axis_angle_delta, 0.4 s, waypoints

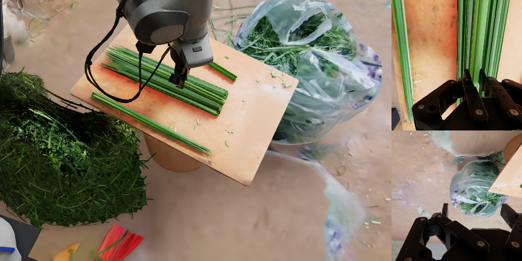R 353 -432 395, 48 0 -88, -3 100 -2, 87. L 543 101 54, -1 0 -100, 99 -10 -1, 17. Camera 1 -11 854, 46 3 -89, 29 -95 11

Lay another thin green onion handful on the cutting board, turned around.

left position: 0.0 0.1 0.0; rotation: 0.27 -0.81 -0.52 0.8; gripper: 3.2
